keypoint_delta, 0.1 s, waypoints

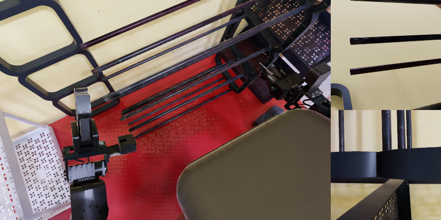R 333 592 326, -45 25 86, 89 4 46, 23. L -181 399 146, 12 -66 74, -44 63 64, 32. Camera 848, 0 96 28, 100 0 0

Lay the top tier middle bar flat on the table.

R500500500521501511480499490 L523478516504489496499486483
